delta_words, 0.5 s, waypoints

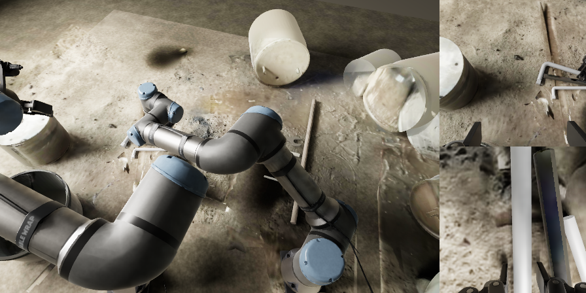R -272 981 713, 0 100 -1, -33 -1 -94, 33. L -536 561 493, -2 88 48, 100 2 1, 88. Camera 996, 1 83 56, 100 -1 0

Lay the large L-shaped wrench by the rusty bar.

R right 1 down 4 near 1 tipaway 0 close 33
